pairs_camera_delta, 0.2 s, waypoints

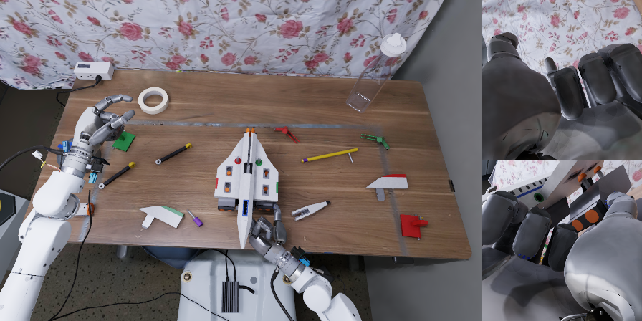R 76 135 880, 7 -99 13, 100 7 -1, 47, tips -43 -140 234, -41 -199 237, -13 -144 135, 8 -147 132, 28 -154 129. L -280 -132 724, 94 -31 13, -32 -71 63, 45, tips -64 139 226, -63 194 227, -25 147 126, -5 154 128, 13 161 121. Camera 947, 1 -43 -90

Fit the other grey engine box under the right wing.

R: position x=-2 y=+3 z=-1 rotation rx=+0.9 ry=-0.7 rz=-0.3 grip=-47 thumb thumb_x=+0 thumb_y=+0 thumb_z=+0 | L: position x=+1 y=+0 z=+0 rotation rx=+0.2 ry=+0.5 rz=+0.6 grip=+3 thumb thumb_x=+0 thumb_y=+1 thumb_z=+0 index index_x=+0 index_y=-1 index_z=+0
